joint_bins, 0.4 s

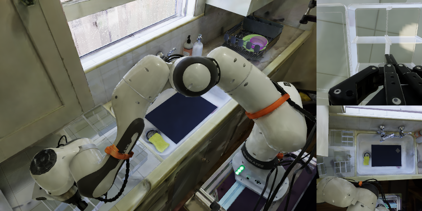R joints 29 58 41 -86 -48 126 -16, 345 616 54, 3 0 -100, -98 -21 -3, 1. Camera -49 565 868, 51 -46 -73, -67 -74 0

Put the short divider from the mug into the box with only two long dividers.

129 128 128 129 128 126 128 53
